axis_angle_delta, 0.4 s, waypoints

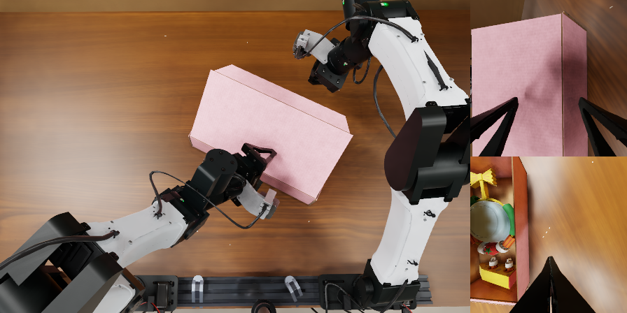R 465 -158 117, 10 34 -94, 88 -47 -8, 0. L 258 -36 95, 45 -72 -53, -50 29 -81, 89. Camera 65 30 788, 30 0 -95, -1 -100 0

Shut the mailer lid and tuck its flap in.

right rotation: -0.10 -0.37 0.92 0.1
left position: 0.7 -0.5 -0.1; rotation: 0.47 0.86 0.18 2.8; gripper: 8.9
